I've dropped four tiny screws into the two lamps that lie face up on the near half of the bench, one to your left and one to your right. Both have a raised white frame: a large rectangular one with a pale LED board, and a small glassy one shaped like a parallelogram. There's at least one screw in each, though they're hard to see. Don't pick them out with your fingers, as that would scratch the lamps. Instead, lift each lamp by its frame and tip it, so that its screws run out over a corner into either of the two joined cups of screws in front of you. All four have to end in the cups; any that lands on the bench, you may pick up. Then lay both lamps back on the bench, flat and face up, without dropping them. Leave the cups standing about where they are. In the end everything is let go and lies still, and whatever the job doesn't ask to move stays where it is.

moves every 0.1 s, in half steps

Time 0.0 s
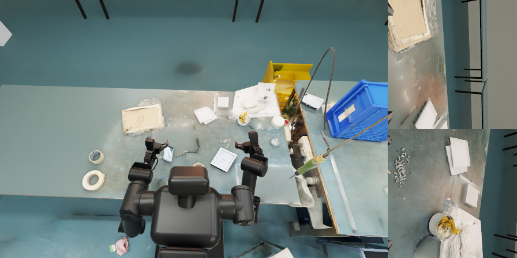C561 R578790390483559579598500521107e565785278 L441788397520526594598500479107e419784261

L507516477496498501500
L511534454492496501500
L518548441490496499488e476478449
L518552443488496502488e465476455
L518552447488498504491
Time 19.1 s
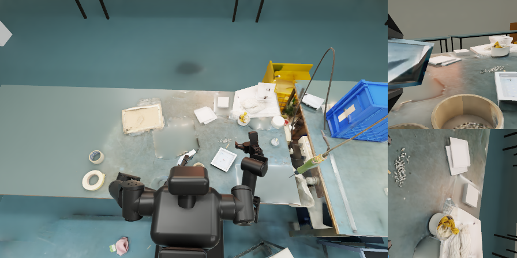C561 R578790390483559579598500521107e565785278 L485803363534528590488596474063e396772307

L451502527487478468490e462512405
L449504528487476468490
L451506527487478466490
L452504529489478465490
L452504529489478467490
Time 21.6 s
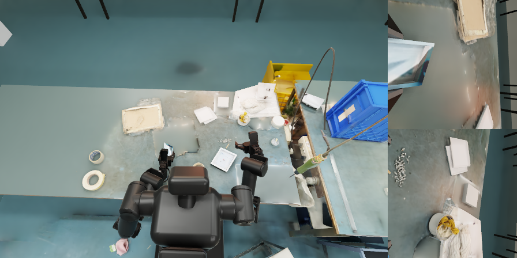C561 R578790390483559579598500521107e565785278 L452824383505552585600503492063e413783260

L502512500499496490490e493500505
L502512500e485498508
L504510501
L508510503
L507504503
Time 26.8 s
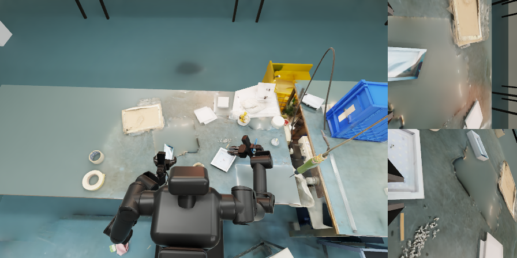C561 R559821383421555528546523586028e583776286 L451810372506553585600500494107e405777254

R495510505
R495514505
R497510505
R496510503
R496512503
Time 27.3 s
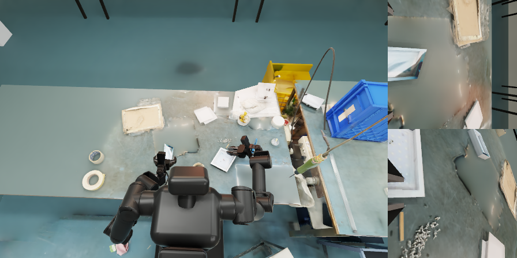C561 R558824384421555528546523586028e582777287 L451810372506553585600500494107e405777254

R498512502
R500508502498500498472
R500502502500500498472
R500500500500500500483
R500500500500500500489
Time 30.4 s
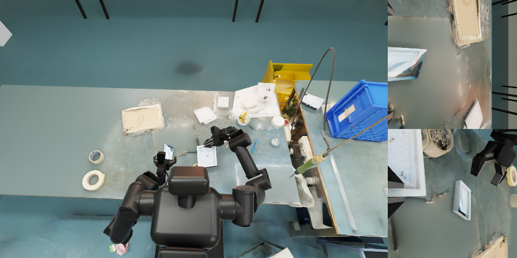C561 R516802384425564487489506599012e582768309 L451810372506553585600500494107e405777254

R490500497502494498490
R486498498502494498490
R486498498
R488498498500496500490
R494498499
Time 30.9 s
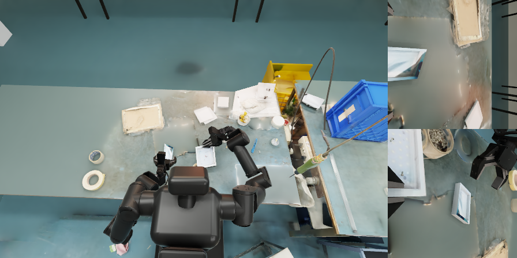C561 R513802384426565485485506599012e582767310 L451810372506553585600500494107e405777254

Re507492505
Re508492503
hold
hold
hold
R496488499510498497490
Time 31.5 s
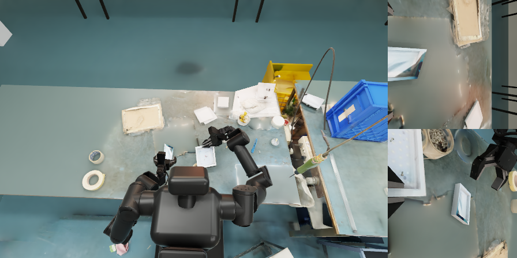C561 R513802384426566485484505599012e583766311 L451810372506553585600500494107e405777254

R491476495519496491490
R484466488529490488490
R479466481532486485490
R474466477532482485490
R470470476532480485490
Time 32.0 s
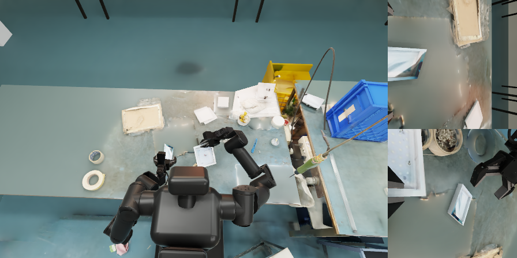C561 R509794381436576496474482595012e586765309 L451810372506553585600500494107e405777254

R466470477532478485490
R464470477531476487490
R462472475529474488490
R464474473529474490490
R465476469529472490490
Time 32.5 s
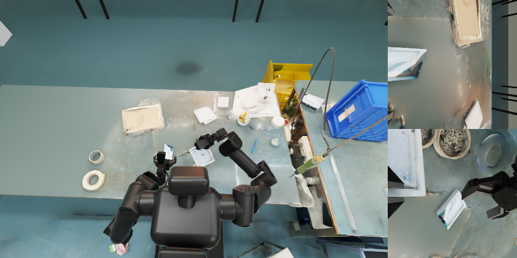C561 R500787375444583505451463579012e588763311 L451810372506553585600500494107e405777254

R467478466527472490490
R467482464527470490490
R466484462527468490490
R470488460525468492490
R472488460525470492490
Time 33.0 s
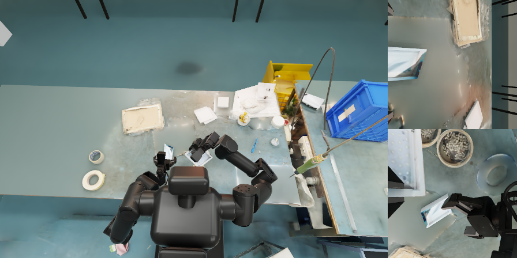C561 R492783366449585511430452553012e588761313 L451810372506553585600500494107e405777254

R476492457525470492490
R477494455525468494490
R483496454526468496490
R485498452526470496490
R489500449526470496490
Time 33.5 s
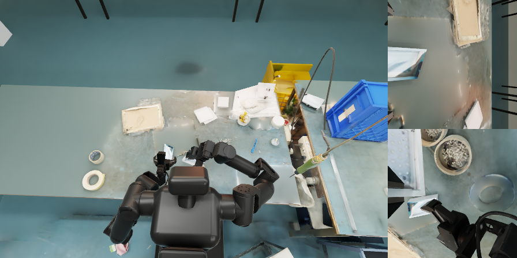C561 R487782355450585517418447520012e591759312 L451810372506553585600500494107e405777254

R492502447526470498490
R498504446528472500490
R502508443528474500490
R506512443529478502490
R510514442531480506490
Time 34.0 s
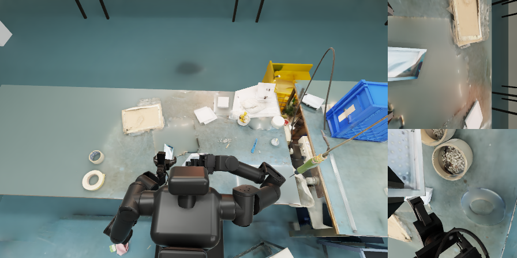C561 R487783344444578529417446486012e598756305 L451810372506553585600500494107e405777254

R514516441532484510490
R518518441532488511490
R516522443532494511490
R514524443532498511490
R510526444530502512490
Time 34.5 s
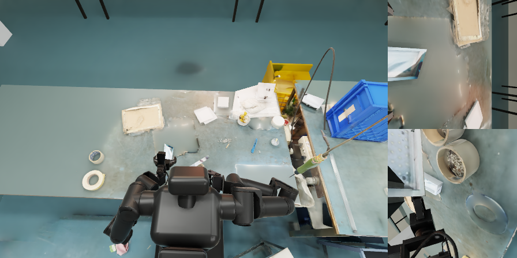C561 R491786334436557551424448462012e609752285 L451810372506553585600500494107e405777254

R508528446526504512490
R504522457511502508490
R503524465509502507490
R501516480519504507490
R502526471515506506490
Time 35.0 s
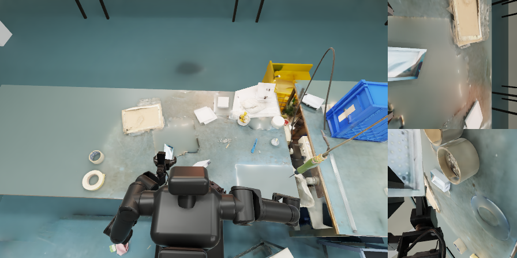C561 R492790328434542563426451454012e611750272 L451810372506553585600500494107e405777254

R501518478509504507490
R497514480507502507490
R498512486509504505490
R498514484509504505490
R498512486509504505490
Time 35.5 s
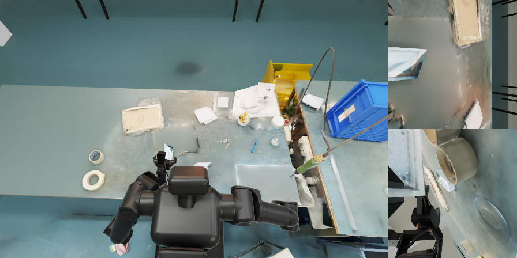C561 R492793325435532569426453452012e609753267 L451810372506553585600500494107e405777254

R498512486509502505490
R497506490
R497502494
R497498496
R499498496
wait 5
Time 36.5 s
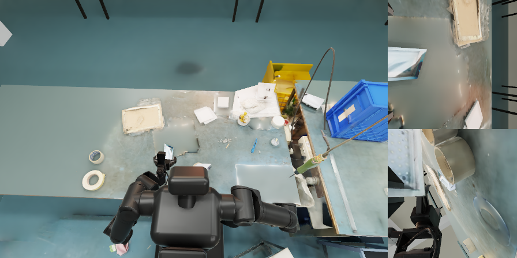C561 R492794323435529570426453451012e608754266 L451810372506553585600500494107e405777254

R497488508490504501490
R496478517480508503490
R495460533474510504490
R496452543468512505490
R497446551469512509490
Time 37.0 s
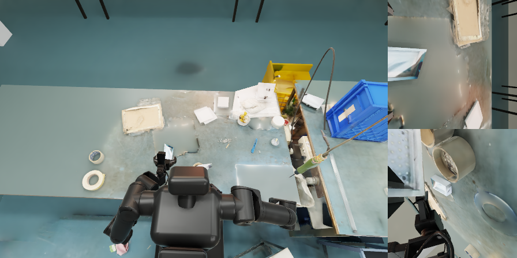C561 R492789329440545566424441471012e608755270 L451810372506553585600500494107e405777254

R500448555469512509490
R506456558469514507490
R502448554469512513490
R513462561469514509490
R518464566471516508490
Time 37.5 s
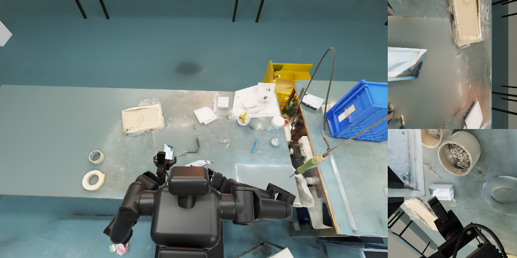C561 R494781341443561555427431502012e606756282 L451810372506553585600500494107e405777254

R520468568471516510490
R526476569469516511490
R532482570469518511490
R535484572471518508490
R538490569471518510490
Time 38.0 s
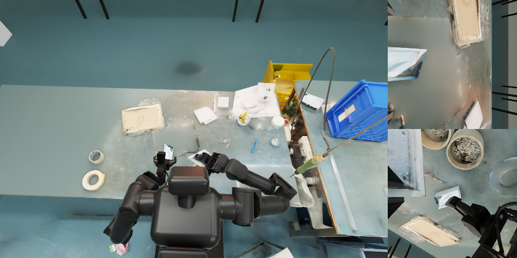C561 R500777355444571542437430533012e606755291 L451810372506553585600500494107e405777254

R540492569469520513490e495500519
R544500566469520513490e492504513
R544502564469520513490
R549508561469520513490
R551510559470520515490
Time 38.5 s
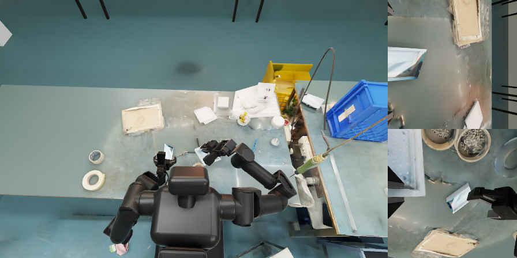C561 R511779370442575530453438563012e605755295 L451810372506553585600500494107e405777254

R553516555470522515490
R552520553470522515490
R554524549470522515490
R555526546470522517490
R554530541470522517490
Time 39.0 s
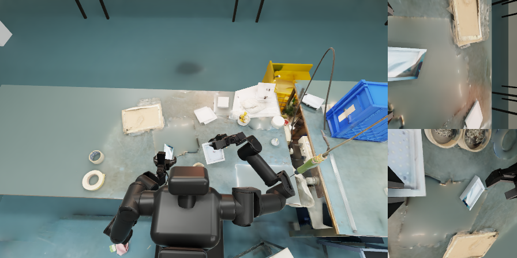C561 R524785381436574521474454585012e603756296 L451810372506553585600500494107e405777254

R554532537472522516490
R553536531472524516490
R554540526470526517490
R554544520470526518490
R551544517472526518490
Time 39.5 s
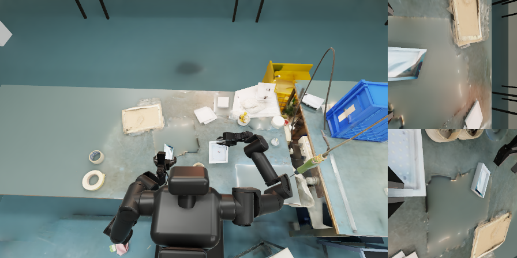C561 R537795388430569518500475597012e601758296 L451810372506553585600500494107e405777254

R550548511472526518490
R548548507474526518490
R547550501474526518490
R544550498474528518490
R541552492474528518490
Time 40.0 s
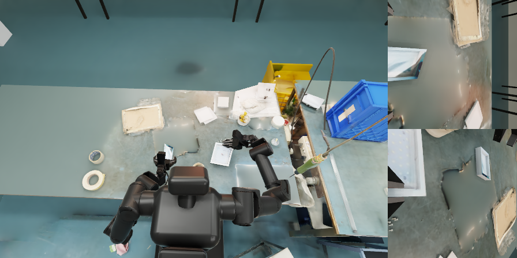C561 R549808389424562520525499597012e600761293 L451810372506553585600500494107e405777254

R539552488476528518490
R532550485478528517490
R526542484482524515490e485522478
R520534485486518512490
R511518492493510507490
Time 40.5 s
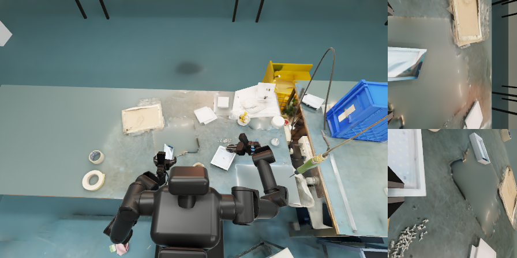C561 R556818385422557525542518589012e597765288 L451810372506553585600500494107e405777254

R507514495495506505490
R504516497495506505490
R505520495495506505490
R503514495497506505490
R504510497499506504490
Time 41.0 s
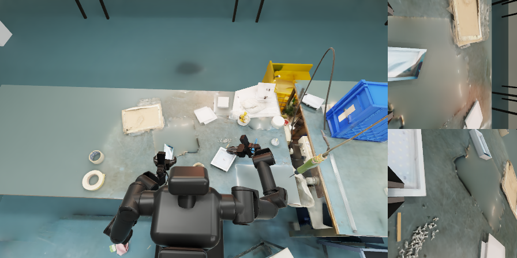C561 R557823384422557527546522586012e596767287 L451810372506553585600500494107e405777254

R502510500
R500510500
R498510500
R498508500
R498504502
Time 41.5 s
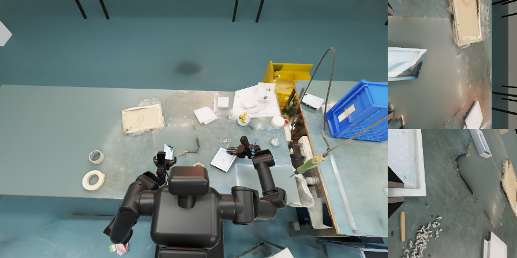C561 R558825384422556528547523585012e595767287 L451810372506553585600500494107e405777254

hold
hold
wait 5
R500502498498500500515
R500502498498500500515
R500502498500500500513
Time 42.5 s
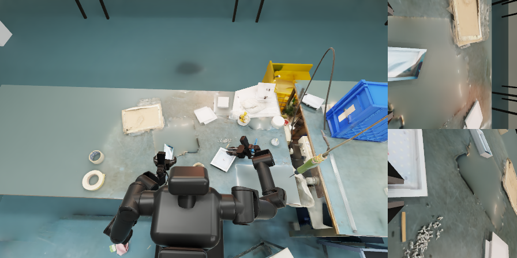C561 R558825384422556528547523585024e595767287 L451810372506553585600500494107e405777254

hold
hold
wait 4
R504476497
R509454495
R531436487500500500540
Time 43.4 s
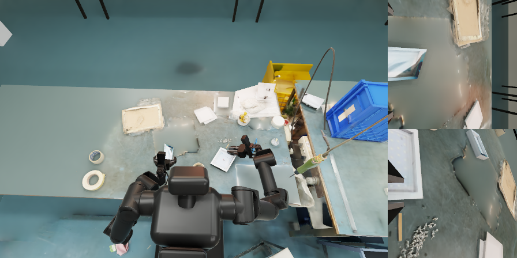C561 R559819383421555528547523585032e598766285 L451810372506553585600500494107e405777254

R542430480500500500540
R547440477500500498540
R543452478500498498540
R524476484500500500539
R509492495500500500526
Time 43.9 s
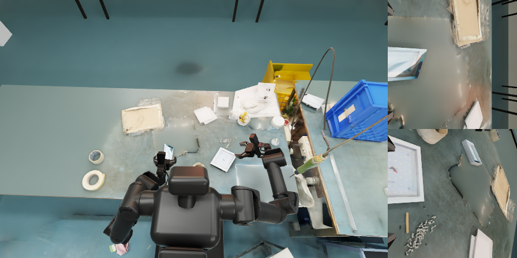C561 R567807379421555528546523586101e604759280 L451810372506553585600500494107e405777254

R499502496498500500511
hold
hold
hold
hold
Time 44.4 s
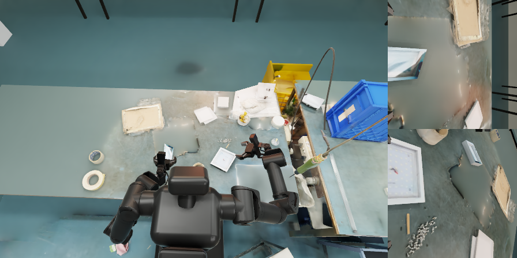C561 R567808379421555528546523585107e604759280 L451810372506553585600500494107e405777254

hold
hold
hold
hold
hold
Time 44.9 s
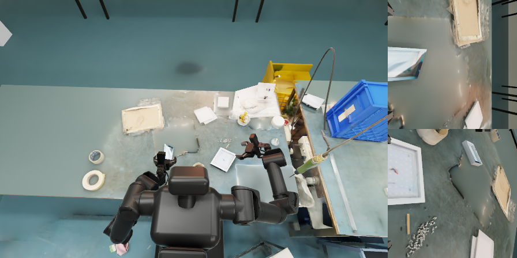C561 R567808379421555527546524585107e604759280 L451810372506553585600500494107e405777254

hold
hold
hold
hold
hold
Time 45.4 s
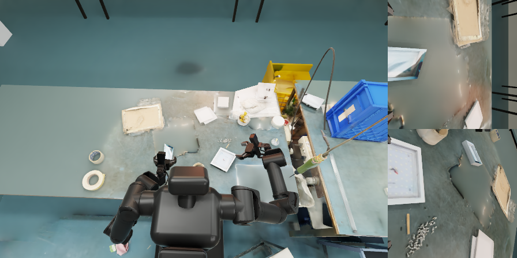C561 R567808379421555527546524585107e604759280 L451810372506553585600500494107e405777254

done
